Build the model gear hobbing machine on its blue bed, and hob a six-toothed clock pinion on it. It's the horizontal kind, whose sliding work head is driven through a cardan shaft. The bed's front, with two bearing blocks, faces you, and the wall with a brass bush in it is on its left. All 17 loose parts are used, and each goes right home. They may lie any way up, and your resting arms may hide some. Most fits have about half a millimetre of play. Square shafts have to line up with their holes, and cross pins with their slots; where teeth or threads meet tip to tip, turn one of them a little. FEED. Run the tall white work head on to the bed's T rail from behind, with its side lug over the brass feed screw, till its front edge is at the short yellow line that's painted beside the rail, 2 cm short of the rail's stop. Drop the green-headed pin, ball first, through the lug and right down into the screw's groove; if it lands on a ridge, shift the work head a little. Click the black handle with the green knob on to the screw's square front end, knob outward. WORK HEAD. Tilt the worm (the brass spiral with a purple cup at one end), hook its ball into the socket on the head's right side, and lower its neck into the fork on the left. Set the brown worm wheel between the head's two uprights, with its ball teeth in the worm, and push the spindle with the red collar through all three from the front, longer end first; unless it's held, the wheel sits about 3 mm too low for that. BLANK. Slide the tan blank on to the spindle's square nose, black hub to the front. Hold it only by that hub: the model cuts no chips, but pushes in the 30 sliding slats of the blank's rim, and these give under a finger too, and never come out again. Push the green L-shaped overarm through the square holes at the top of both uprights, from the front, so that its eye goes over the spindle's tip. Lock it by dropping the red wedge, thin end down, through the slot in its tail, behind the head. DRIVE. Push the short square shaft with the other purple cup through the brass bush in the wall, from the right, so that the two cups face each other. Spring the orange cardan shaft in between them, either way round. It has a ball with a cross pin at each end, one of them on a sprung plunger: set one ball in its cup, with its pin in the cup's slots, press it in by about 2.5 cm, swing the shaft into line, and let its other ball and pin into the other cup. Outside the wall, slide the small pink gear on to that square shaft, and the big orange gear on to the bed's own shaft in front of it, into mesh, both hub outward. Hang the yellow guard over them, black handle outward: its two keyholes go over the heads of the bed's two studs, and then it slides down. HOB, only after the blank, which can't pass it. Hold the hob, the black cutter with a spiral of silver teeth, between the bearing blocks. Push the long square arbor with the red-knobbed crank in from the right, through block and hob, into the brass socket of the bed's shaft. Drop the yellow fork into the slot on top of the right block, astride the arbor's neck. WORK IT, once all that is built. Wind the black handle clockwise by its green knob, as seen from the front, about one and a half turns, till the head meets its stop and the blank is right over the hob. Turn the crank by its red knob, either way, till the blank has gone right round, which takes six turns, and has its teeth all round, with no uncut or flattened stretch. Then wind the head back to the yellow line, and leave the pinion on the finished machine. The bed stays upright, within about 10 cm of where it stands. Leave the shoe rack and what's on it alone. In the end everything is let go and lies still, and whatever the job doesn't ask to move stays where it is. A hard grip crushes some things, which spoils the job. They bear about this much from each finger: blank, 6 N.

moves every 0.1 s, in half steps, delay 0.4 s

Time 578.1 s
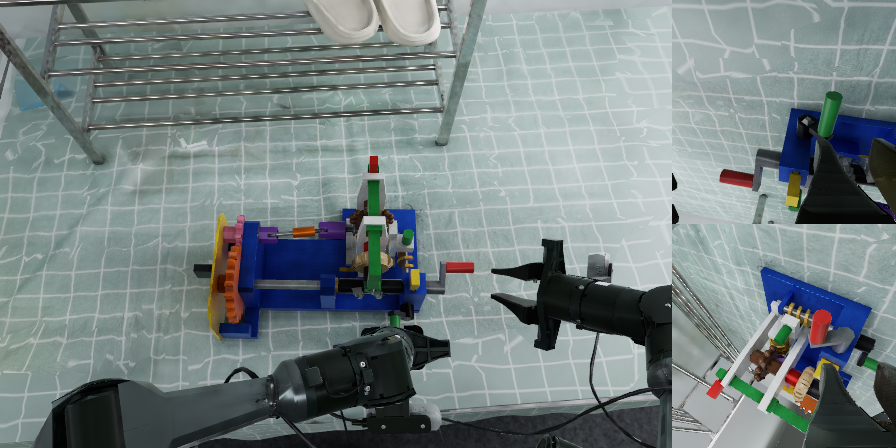C565 R554691315438567541495548413029 L519695295517592534401517502029

hold
hold
hold
hold
hold
hold
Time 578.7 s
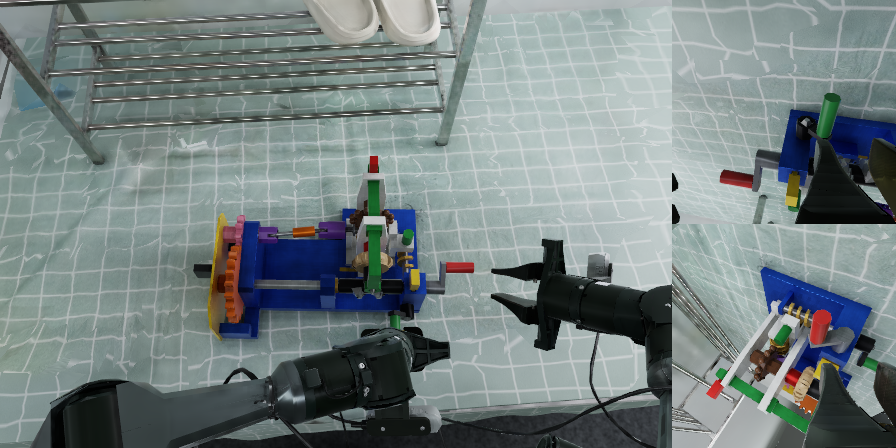C565 R554691315438567541495548413029 L519695294516593534401517502029

hold
hold
hold
hold
hold
